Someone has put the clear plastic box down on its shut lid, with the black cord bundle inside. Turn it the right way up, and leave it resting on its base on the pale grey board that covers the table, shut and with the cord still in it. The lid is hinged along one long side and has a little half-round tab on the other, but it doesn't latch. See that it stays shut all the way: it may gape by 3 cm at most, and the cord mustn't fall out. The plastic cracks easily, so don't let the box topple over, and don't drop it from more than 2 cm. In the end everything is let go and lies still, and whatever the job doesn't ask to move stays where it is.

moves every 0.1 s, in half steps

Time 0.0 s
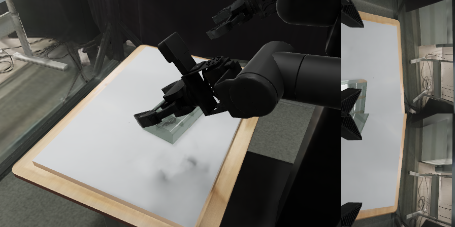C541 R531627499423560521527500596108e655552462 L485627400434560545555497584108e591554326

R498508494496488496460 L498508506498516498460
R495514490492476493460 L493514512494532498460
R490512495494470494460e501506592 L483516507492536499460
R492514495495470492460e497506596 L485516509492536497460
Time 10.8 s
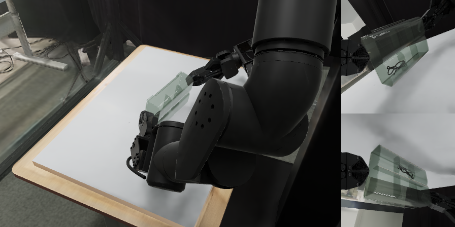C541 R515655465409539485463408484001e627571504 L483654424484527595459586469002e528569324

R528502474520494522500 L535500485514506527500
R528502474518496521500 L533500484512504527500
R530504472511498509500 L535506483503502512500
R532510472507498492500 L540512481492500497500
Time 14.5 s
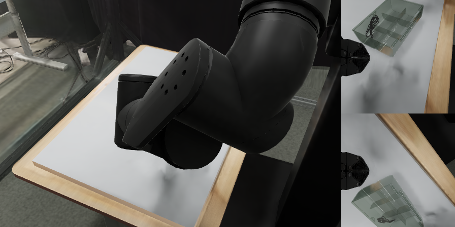C541 R541664457458587474421451462002e627560518 L499664402513587547487549414002e517555314

hold
hold
hold
hold
R514470521492514501540 L485470481505486492540
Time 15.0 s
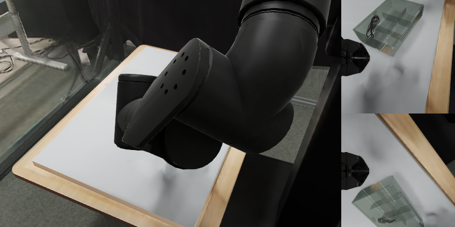C541 R541662459457586474421450465007e628558519 L499663401513586549489550414007e517553313

R529440540484528503540 L469440462511472487540
R541436547482530503540 L460436445511468489540
R545440543480530502540 L468442445509470487540
R539448537480530500540 L477450456509470485540
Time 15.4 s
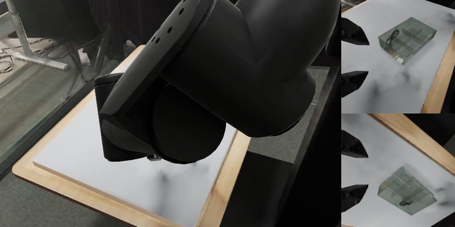C541 R546651467449581473418444488054e632544527 L492651393509581558511557418053e516540306

R534454531482530501540 L479454464509468487540
R519474513490516499539 L494476477505482490540
R512494499498502498527 L505498490500498496527
R502498498498500500514 L504502500500500500515
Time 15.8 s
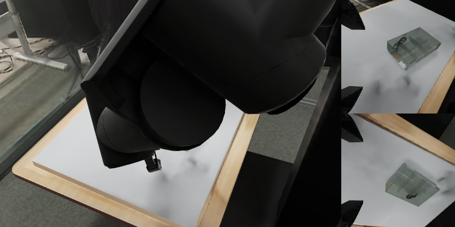C541 R550645471445579473417444503105e632536531 L489645389506578562526559423106e514531304

R500500500500500500505 L500500500500500500505
hold
hold
hold
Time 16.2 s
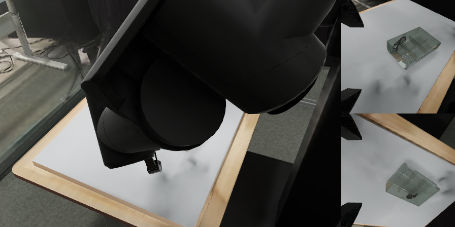C541 R550645471445579474417444503108e632536531 L489645388506578562526558423109e514531304

hold
hold
hold
hold
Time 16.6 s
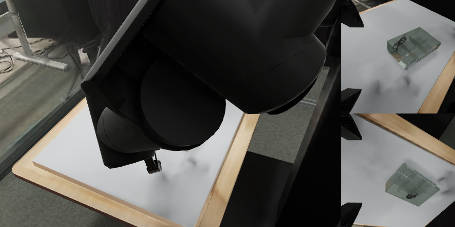C541 R550645471445579474417444503108e632536531 L489645389506578562526559423109e514531304

hold
hold
hold
hold
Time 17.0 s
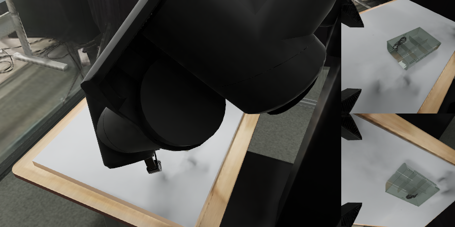C541 R550645471445579474417444503108e632536531 L489645389506578562526559423109e514531304

hold
hold
hold
hold
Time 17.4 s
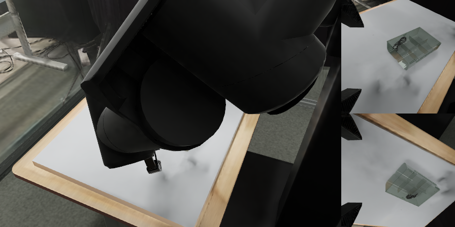C541 R550645471445579474417444503108e632536531 L489645389506578562526559423109e514531304

done
